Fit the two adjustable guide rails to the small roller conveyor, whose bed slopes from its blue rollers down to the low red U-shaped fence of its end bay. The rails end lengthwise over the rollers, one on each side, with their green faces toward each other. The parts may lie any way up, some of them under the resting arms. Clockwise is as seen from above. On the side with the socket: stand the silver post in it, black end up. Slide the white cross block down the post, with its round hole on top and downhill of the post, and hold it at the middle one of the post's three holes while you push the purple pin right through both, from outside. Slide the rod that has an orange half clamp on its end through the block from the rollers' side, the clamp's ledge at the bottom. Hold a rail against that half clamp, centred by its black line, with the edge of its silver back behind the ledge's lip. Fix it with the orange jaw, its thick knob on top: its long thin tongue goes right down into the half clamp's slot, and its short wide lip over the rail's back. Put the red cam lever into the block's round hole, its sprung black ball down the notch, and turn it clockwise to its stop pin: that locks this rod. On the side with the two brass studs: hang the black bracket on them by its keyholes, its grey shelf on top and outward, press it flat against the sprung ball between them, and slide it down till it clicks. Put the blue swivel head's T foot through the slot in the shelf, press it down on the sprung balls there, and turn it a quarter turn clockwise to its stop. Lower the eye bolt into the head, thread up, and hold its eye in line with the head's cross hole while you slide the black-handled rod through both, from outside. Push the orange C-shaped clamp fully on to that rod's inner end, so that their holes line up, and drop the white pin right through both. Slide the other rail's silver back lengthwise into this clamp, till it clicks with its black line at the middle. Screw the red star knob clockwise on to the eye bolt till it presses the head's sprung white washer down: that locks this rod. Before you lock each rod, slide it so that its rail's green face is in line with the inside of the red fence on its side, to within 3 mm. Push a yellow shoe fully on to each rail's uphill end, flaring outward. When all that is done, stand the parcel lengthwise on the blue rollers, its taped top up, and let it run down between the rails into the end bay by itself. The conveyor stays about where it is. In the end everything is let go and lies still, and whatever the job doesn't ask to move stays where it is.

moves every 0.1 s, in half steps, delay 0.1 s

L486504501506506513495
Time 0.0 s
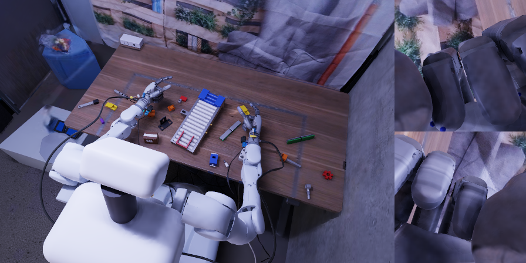C559 R555776450437495577434451443095e543745302 L462766480600495504499547588094e380744359

L468510503516512525495
L454510508519512531493
L453510510519512531495
L457510507519512531493
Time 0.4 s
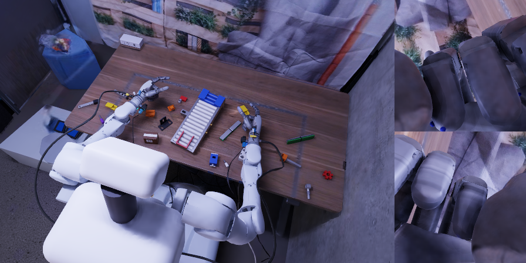C559 R555776450437495577434451443095e543745302 L457768480599511497499538593085e376741362

L457510507518512533495
L459510507516514532493
L457508507516514532500
L456508509518512533493
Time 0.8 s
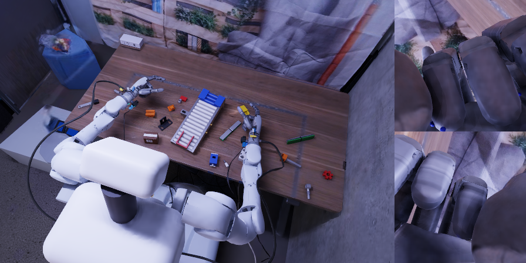C559 R555776450437495577434451443095e543745302 L449770480593534490501526597075e372735367

L456508509519512531500
L459508507517512531494
L458510508516512532500
L459508507516512532493
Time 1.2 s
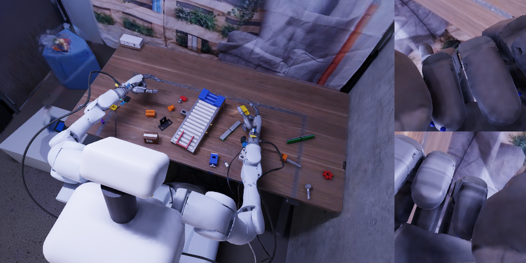C559 R555776450437495577434451443095e543745302 L442773481584553488504516599066e369731371

L457506507516512532495
L458506506516512532493
L457508507515512534495
L459506507515512534500
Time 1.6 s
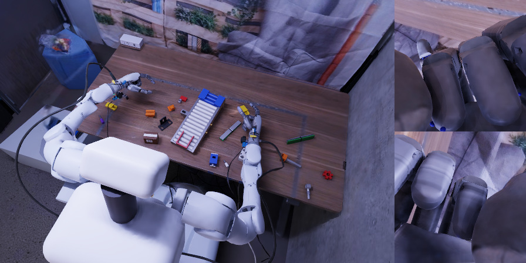C559 R555776450437495577434451443095e543745302 L434775482568572488511506599056e365725374

L459504507516512532500
L461504508518512533500
L461506508516510532500
L462504506516510532500
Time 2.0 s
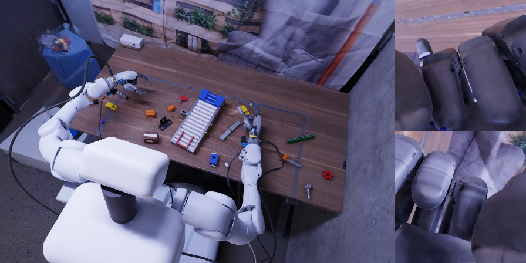C559 R555776450437495577434451443095e543745302 L425778483545589493520498598053e362718377

L460506505516510532500
L460506505515510534500
L460506505515510534500
L462506506516510532500
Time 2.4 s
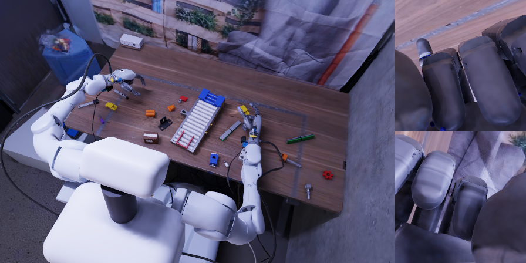C559 R555776450437495577434451443095e543745302 L418780483522597501528493596053e358713377

L462506506515510534500
L461508503515510534500
L464506503515510534500
L462510502515508534500
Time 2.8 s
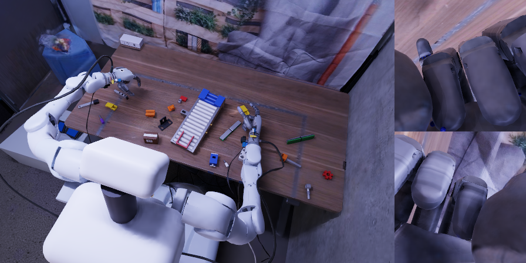C559 R555776450437495577434451443095e543745302 L410782485499599511537490593053e354709376

L463512500513508533500
L462512499513508533500
L462512499513508533500
L463514497515508534500
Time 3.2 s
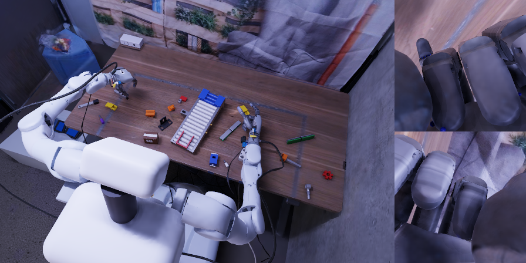C559 R555776450437495577434451443095e543745302 L402784486476595522544490589053e351706374

L463516497515508534500
L464516495512508535500e493506484
L463516497512508535500e495510485
L468514500514508531500
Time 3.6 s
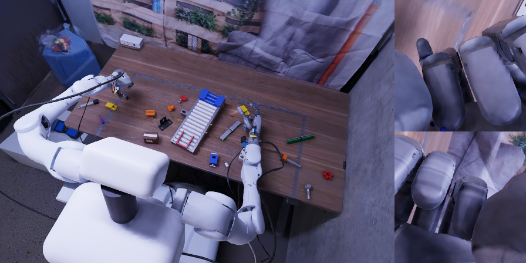C559 R555776450437495577434451443095e543745302 L394786486455582534552493585053e349705371

L469516498514508531500
L468516496513506530500
L472514496510504527500
L477512496509504521500
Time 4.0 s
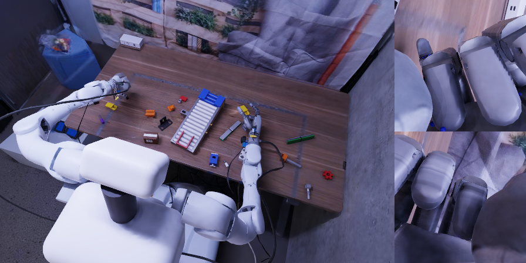C559 R555776450437495577434451443095e543745302 L387788487440567545557496582053e348706369

L489508496504502509500e500516488
L489508496502502508500e501518489
L488508498506502510500
L485510498505502512500
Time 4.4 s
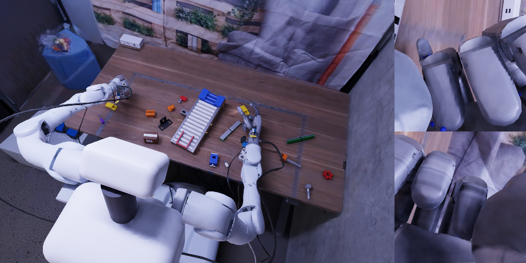C559 R555776450437495577434451443095e543745302 L384789487435558549559497581053e348708368

L488510498505502512500
L488508498505502512500
L492506498504500509500
L498506496
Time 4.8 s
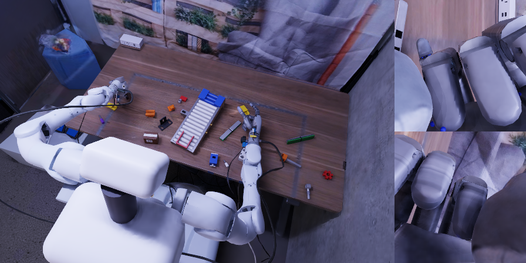C559 R555776450437495577434451443095e543745302 L382790487432551552560499580053e348709367

L502504497
hold
hold
hold
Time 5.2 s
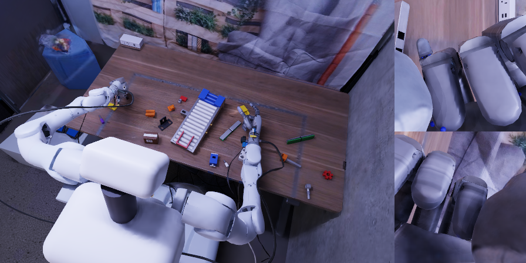C559 R555776450437495577434451443095e543745302 L381790487431550552560500580053e348709367

L505512512500496500486
L510522527500492500486
L516528532499490497483
L518528533499490497489
L512528523499494497493
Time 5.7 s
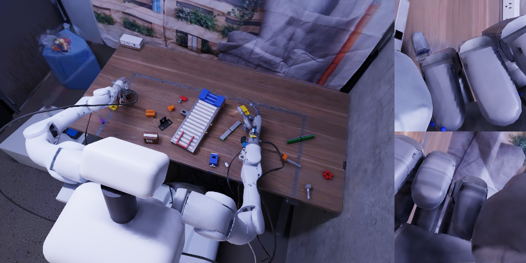C559 R555776450437495577434451443095e543745302 L382794490428550549556500583032e353714370

L509530512
L504524505
L502520501
L502512501
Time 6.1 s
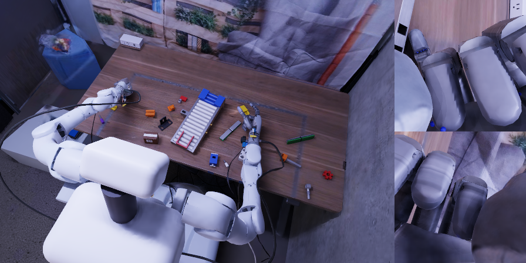C559 R555776450437495577434451443095e543745302 L383800493427550547554500584024e357718372

L502508501
L501504503
hold
L501498503500500500477
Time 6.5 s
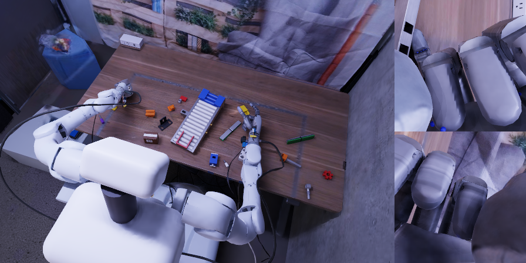C559 R555776450437495577434451443095e543745302 L383802493427551547554500584024e358719372

L501498503500500500477
L502498501500500500493
L500498500502500501493
L501498503502500501493
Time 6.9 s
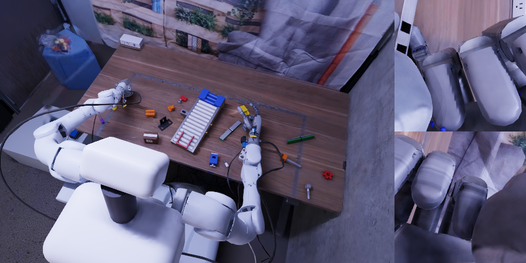C559 R555776450437495577434451443095e543745302 L384802493427550547554500584010e358719372

L499496502
L500494500
L499486502
L497482501
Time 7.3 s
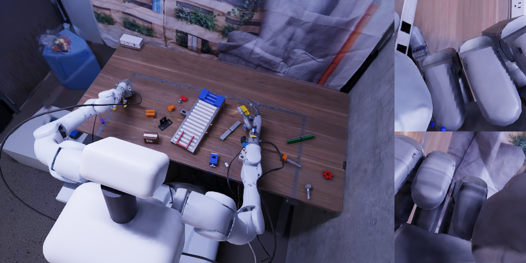C559 R555776450437495577434451443095e543745302 L384801493427550547554500584010e358719372

L496472502
L496468502
L498464503
L496464502
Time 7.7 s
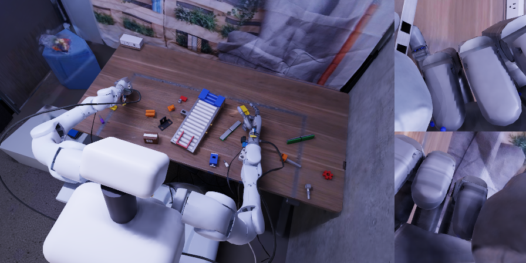C559 R555776450437495577434451443095e543745302 L384798493427550547554500584010e357718372

L496476502
L496488502
L497496501
hold
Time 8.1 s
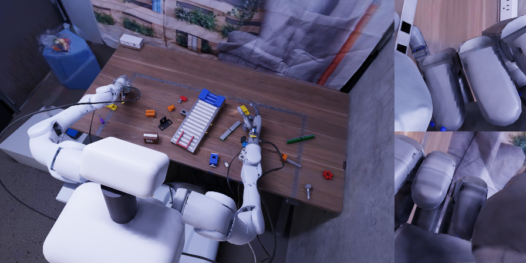C559 R555776450437495577434451443095e543745302 L384793493427550547554499584010e355715372

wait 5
R478498499494500506495 L520496493496500491493
R458498497490500510495 L538492485491502483493
R434494495486498513492 L553484480488504477493
R426494492482498515494 L559482478487504474493
R439492493487496511500 L543484485491502483493
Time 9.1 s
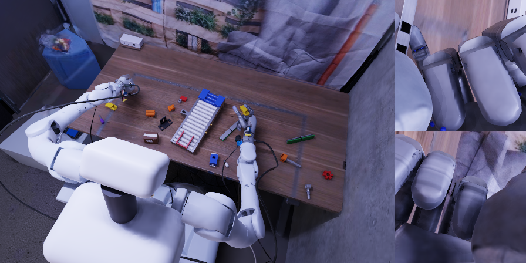C559 R547776450438497578438441448085e543746298 L392792489435563543555499584009e354714372

R439492493486494508493 L540486486493502484493
R434494495480494507492 L548488481489502480493
R427488495480492507500 L549486482490502478493
R424486496480488502494 L552484481490502478493
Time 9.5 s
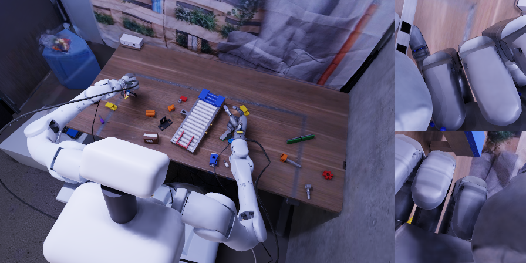C559 R534775448435503576444431455075e544745296 L401790485445574539555498583009e354713372

R424488496478486499493 L560482479488504477493
R438484499480488498500 L552488481490504481493
R440482500482486495500 L553484484490502478493
R436486500478484490500 L563484478487502474493
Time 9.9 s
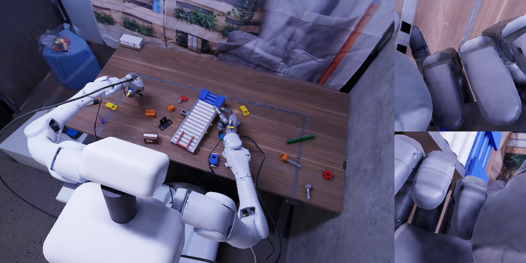C559 R521775447429514569447424462068e546744299 L412787481457584533556496582009e354713372

R446486502484486491500 L550486485491502479493
R450482504487486490500 L548486484491502479493
R445490499483484486500 L559486478487502474493
R452486503488486489500 L549490482489502480493
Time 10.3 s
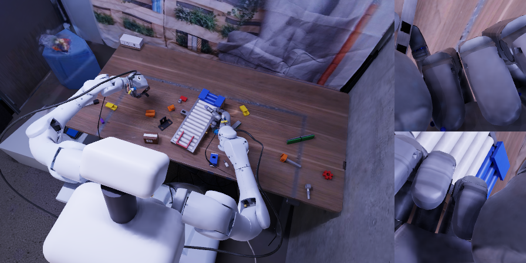C559 R512774446425527561446423467068e547742306 L421784478470591527557494582009e355714373

R453482505489486487500 L548490484489502480493
R450492499485484482500 L559486481487502474493
R455488502489486487500 L550488485490502481493
R459488504490486485500 L551488483490502481493
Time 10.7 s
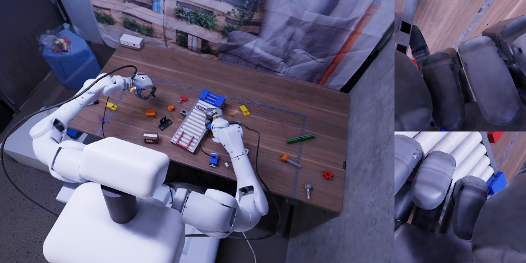C559 R501773446423542548441426469068e547739318 L433782472487598518557493582009e357716374

R456494500486482480500 L561484477487502474493
R457490503490486485500e504466558 L550488480490502478493
R462488506493486484500e507462557 L549490482491502479493
R462496502490484478500 L560486479487502474493
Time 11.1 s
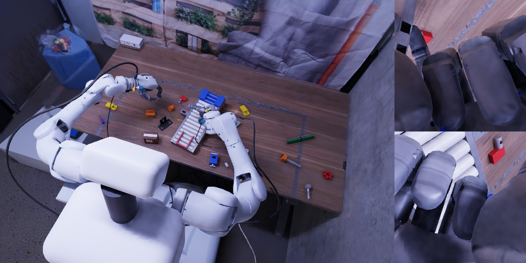C559 R493772445424553536436430469068e545734329 L443780468502599510557491582009e360719375

R465494501492486482500 L550490480489504480493
R460490502491484483500e493460556 L552490481489504480493
R460496498490484478500e490448566 L563486478487502474493
R468492504495486481500 L552490481489502480493
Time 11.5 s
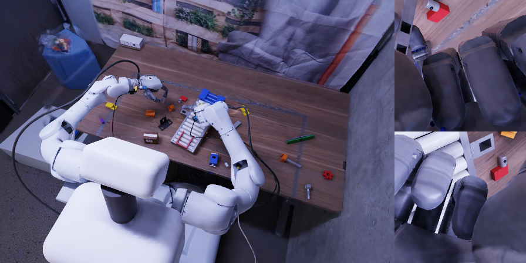C559 R486772445428565524431436467068e543728339 L453777464518598501557489582009e363722375

R484496504498492492500 L551492479489502480493
L561488477487502474493
Re518478508 L554490478489502480493
Re523472508 L548494481489502482493
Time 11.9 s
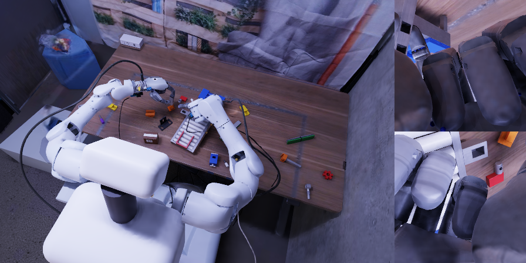C559 R482771445430569519429439465068e543723345 L464775460533594493556487582009e368725376

R508500502 L545490482490502481493
R504500500 L545492482492502482493
L536494486492502486493
Re521470507 L523496492495502493493
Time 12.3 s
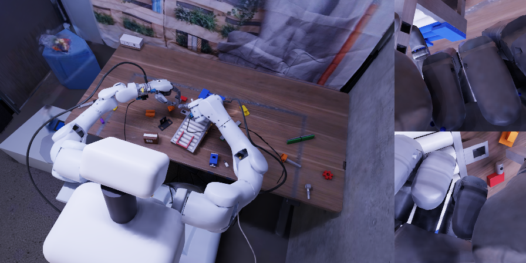C559 R483771445431570519429439465068e545720346 L471773457542590487556486582009e371728376

Re525464509 L515506497499500495493
R510500503 L514514496499500495493
R503500502 L513518494
L512516495498500496493
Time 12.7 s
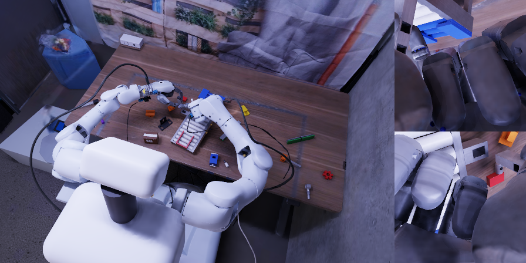C559 R483771445431570519429439465068e549716347 L474774456547587485555485582009e374730376

Re514476508 L511512497
Re516470509 L511514497498500496493
R508500502 L512512495
R504502500 L510506499
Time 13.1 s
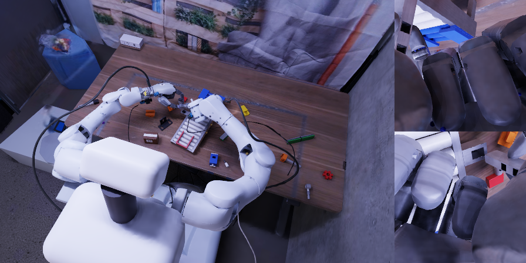C559 R482771445431570519429439465068e550713347 L476777455548586483555485582009e376731377

L505500499
L504498500
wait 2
L505502496499502497493
L507504492
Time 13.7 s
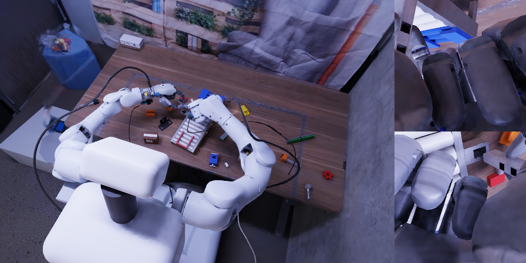C559 R483771445431570519429439465068e551713347 L476778455549586483555485582009e377731377

L507504492
L507504492
L506504494
L502502497
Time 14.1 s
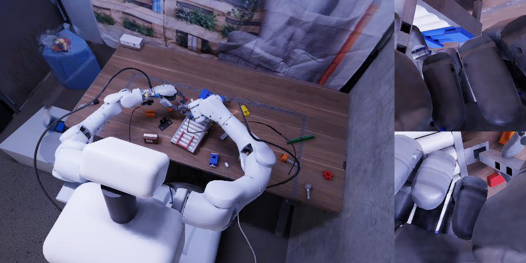C559 R483771445431570519429439465068e551713347 L477778453549585482556485582009e377731377

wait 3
L500502500
L499504502
L499504502
L500504500
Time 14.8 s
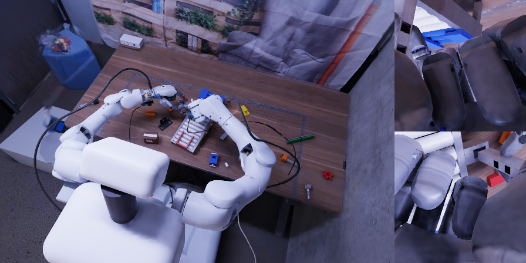C559 R483771445431570519429439465068e551713347 L477779453549585482555485582009e377731377

L503506499
L503508499
L503506499
hold
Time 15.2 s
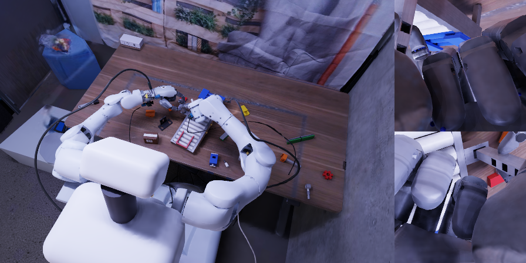C559 R483771445431570519429439465068e551713347 L477780453549585482555485582009e378732377

hold
hold
L503500499502502501494
hold
L503502499
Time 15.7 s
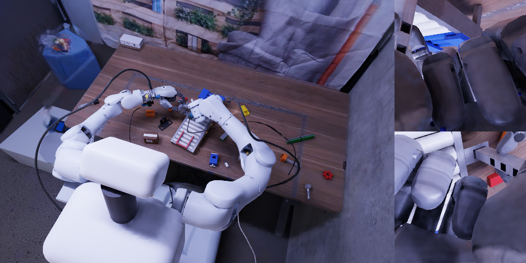C559 R483771445431570519429439465068e551713347 L477780453549586483556485582009e378731377

L503504499
L503506499
L500506500
L500506500
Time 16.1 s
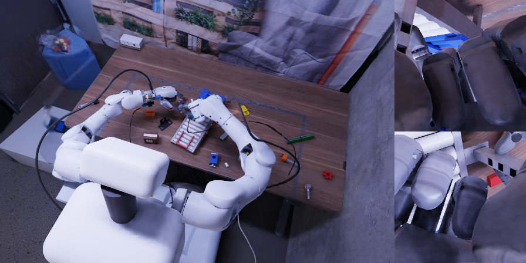C559 R483771445431570519429439465068e551713347 L477781453549586483556485581009e378731377

L500504500
hold
hold
hold
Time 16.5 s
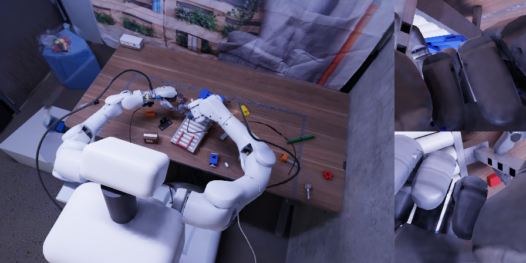C559 R483771445431570519429439465068e551713347 L477781454549586483556485581009e379731377

hold
L504500498501500507494
L506498497501502514494
L506498497499502511494
L504500498497502505494
L503502495504500505494
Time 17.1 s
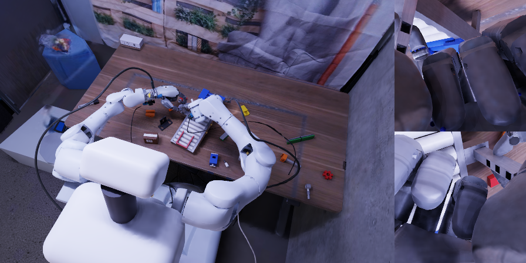C559 R483771445431570519429439465068e551713347 L478781454543589482557489581009e378731377

L504502493513500505494
L500502491514500496494
L498502492513500489494
L497502494506502485494
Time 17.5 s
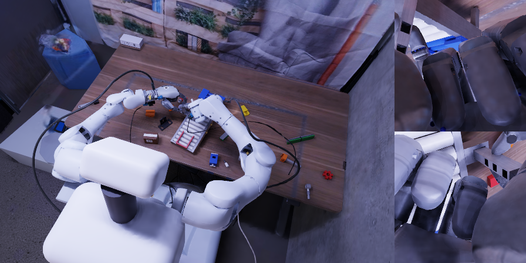C559 R483771445431570519429439465068e551713347 L478782453543590490557482580009e376731376

L496502495500502484494
L497502501492502486494
L499504502487502490494
L501504503485502498494
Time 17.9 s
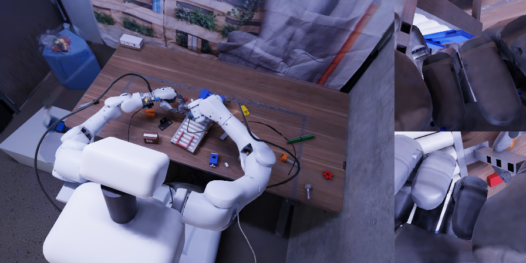C559 R483771445431570519429439465068e551713347 L477782453552585488556477580009e378732377

L502502504485502503494
L503502502488502509494
L506502501492500514494
L506500497502500513494
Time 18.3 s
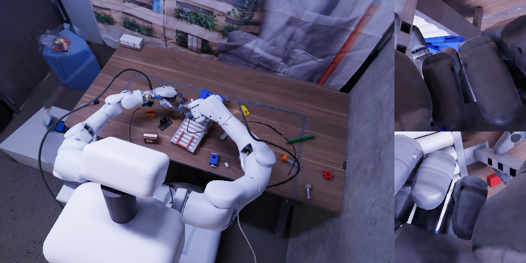C559 R483771445431570519429439465068e551713347 L477782454550584480556485581009e381731379

L504500493511500509494
L501502494509500500494
L499502495506500494494
L500504496503500495494
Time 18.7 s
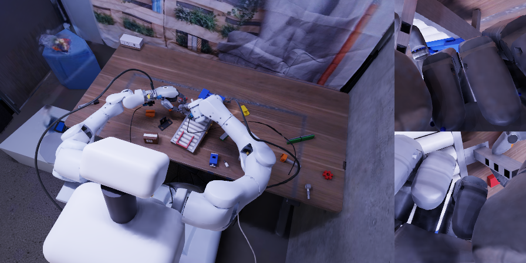C559 R483771445431570519429439465068e551713347 L478782454545588484557485581009e378731378

L502506497
L502504497
hold
hold
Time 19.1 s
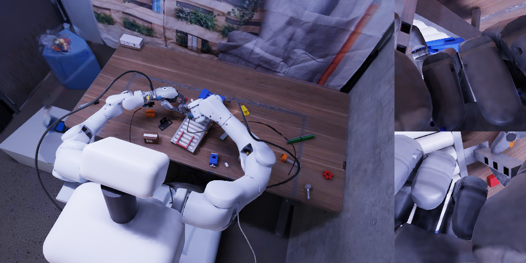C559 R483771445431570519429439465068e551713347 L478783454547587485556483581009e378731377

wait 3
L501500498495500501494
L502498501489500503494
L502500501491502504494
L502504501494502506494
L502504497504500505494
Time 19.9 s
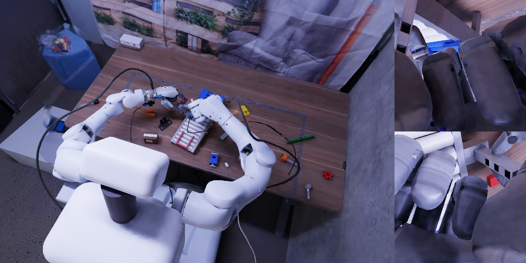C559 R483771445431570519429439465068e551713347 L478782454545587481557489582009e379731378

L501504494513500505494
L499504493514500496494
L499504495512500491494
L496504495505502487494
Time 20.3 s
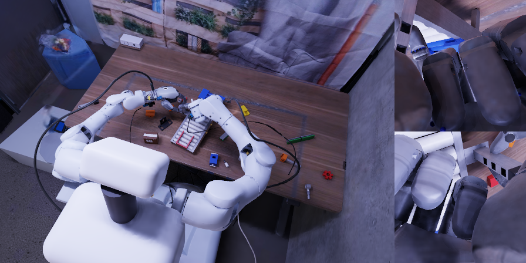C559 R483771445431570519429439465068e551713347 L478783453545588488557482580009e378731377

L497504498500502484494
L497502501494502487494
L499502502487502490494
L501502503485504498494
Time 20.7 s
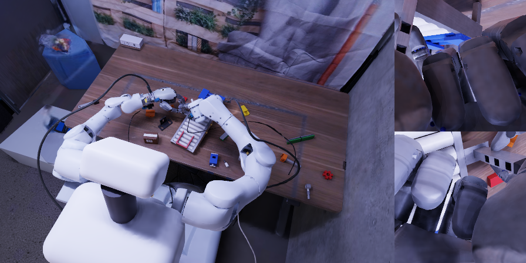C559 R483771445431570519429439465068e551713347 L477783454554583486555478580009e381732378

L502502504485504503494
L503502502490502510494
L504502500493500517494
L505500496502500513494
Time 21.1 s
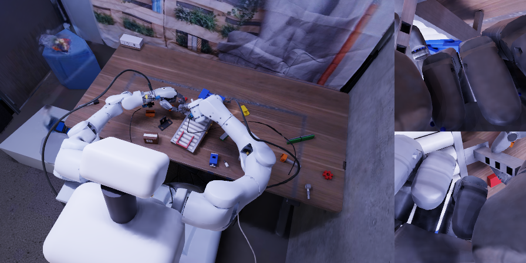C559 R483771445431570519429439465068e551713347 L477783454551583478556487582009e383730381

L501500494509500508494
L500500496510500499494
L499502495507500495494
L499504497
